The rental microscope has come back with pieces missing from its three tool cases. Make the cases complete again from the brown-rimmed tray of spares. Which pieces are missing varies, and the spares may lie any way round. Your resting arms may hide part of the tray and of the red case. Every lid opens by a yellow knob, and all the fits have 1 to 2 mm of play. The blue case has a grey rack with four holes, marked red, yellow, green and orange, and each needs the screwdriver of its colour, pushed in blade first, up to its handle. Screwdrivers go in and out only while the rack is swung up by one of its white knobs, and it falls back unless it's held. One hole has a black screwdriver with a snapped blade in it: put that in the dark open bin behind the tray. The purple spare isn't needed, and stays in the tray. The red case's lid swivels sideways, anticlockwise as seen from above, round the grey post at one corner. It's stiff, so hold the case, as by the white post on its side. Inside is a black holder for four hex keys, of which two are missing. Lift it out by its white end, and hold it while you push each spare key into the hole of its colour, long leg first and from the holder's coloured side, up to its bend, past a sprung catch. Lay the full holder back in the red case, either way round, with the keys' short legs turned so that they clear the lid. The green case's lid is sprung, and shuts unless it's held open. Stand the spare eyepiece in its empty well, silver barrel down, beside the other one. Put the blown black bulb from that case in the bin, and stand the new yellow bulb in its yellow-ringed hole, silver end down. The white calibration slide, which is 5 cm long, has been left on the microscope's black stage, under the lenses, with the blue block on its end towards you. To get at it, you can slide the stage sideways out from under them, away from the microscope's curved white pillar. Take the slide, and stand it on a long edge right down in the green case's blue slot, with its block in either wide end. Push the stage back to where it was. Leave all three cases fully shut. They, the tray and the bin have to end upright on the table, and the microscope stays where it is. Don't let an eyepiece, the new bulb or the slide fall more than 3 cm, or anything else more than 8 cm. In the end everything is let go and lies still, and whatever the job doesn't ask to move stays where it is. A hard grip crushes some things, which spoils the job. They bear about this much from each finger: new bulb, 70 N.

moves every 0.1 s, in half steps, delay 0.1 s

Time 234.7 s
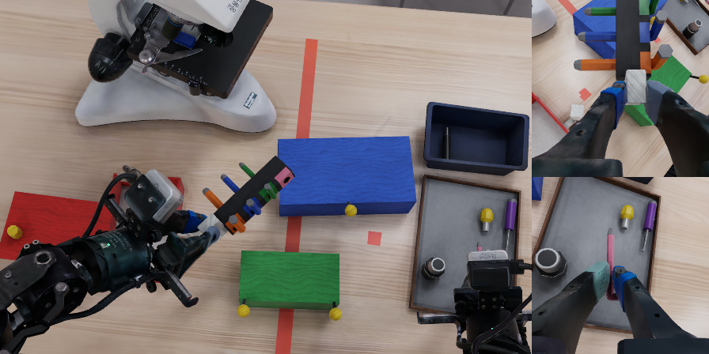C570 R571706294519563576596471500005e575641213 L487679300569558543564479426014e416630243

R467468517511482469496e482514496 L562456515484502526490
R467470515509484469496e475516492 L558456519486502527490
R467472511509486471496 L558458519486502527490
R467474509509486469496 L556458521487500529490
R467472513509484469496e475514492 L554460523487500529490
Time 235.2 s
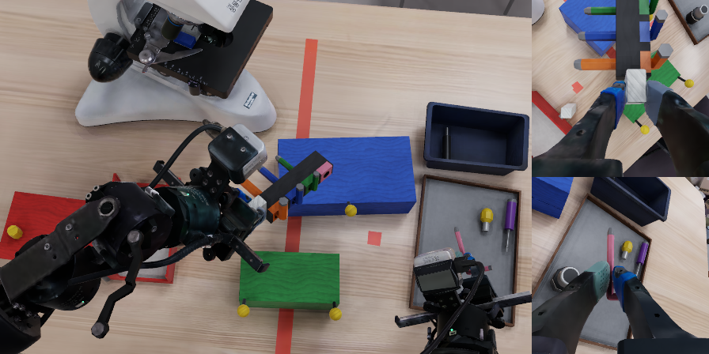C570 R563699297523550583582443511005e572644213 L499672303550581530569484430014e428642259

R467468517509484469496e469516489 L532474519493500517490
R471470511509486471496 L511488513e503472536
R468476507507486469496 L495500507e482470518
R467476509507484469496 L493498509
R469472513509484469496e473512492 L497496508
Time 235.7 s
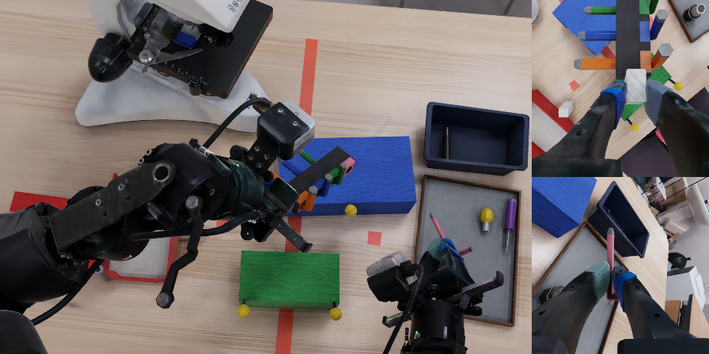C570 R555691301523536591559421517005e568647212 L505668304542587525570486430014e436640273

R471472513509484467496e473510490 L498498504
R473474509507486469496 L496500504e489480511
R471478509507486469496 L498500504e487476513
R471474511509484469496 L496500502
R469472513509484469496
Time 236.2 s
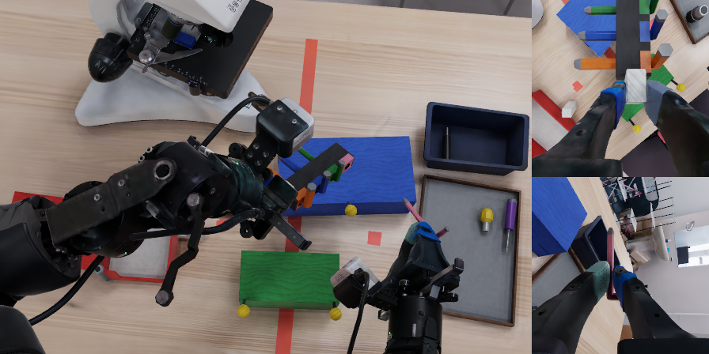C570 R547684304517522596531406516005e564649212 L505668305542587526570487430014e435637275

R471472513509484467496
R471470515509484469496
R471470515509486471496 Le493482509
R477474514508488473496 Le493482509
R483480512506492481496
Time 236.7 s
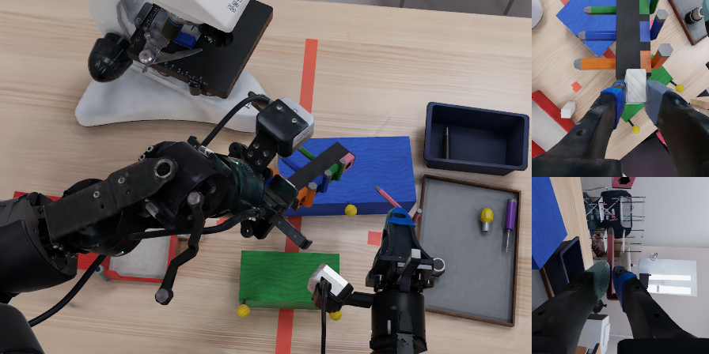C570 R539678307507512599501401512005e564650215 L505667305542587526570487430014e434636275

R487486511505496489496
R489492513503498494496e514502527
R489494513502498496496e517502533
R491494515501496494496
R495496514503498494496
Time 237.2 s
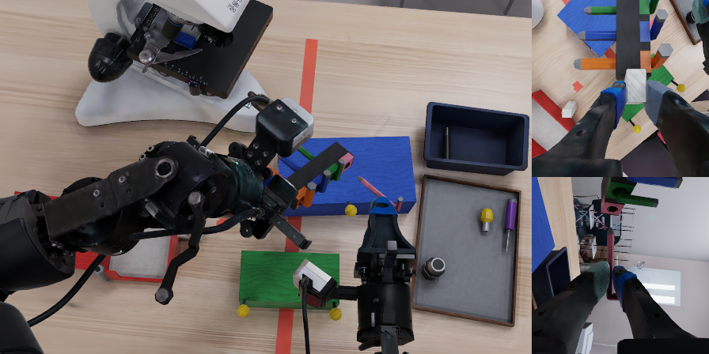C570 R534675309503509600494401509005e565651219 L505668305542587526570487430014e434635276

R493498513501498494496 Le495486507
R495498509e512500527 Le495486507
R497496506e514498523
R503496506
R508496503
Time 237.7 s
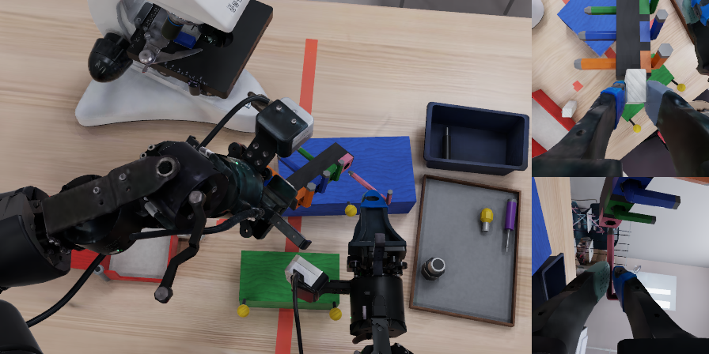C570 R532675311502509600490401509005e566651223 L505668305541587526570487430014e433633277

R506500499
R506502499
R504500500
hold
hold
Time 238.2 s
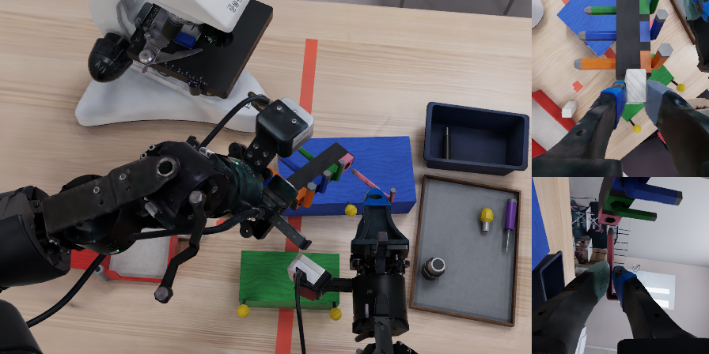C570 R532675311502508600490401509005e567651223 L505668305542587526570487430014e433633277

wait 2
R498502502502500502496
R495502507502498504496
R491502509
R489500509e506502522
R487500507e508500525
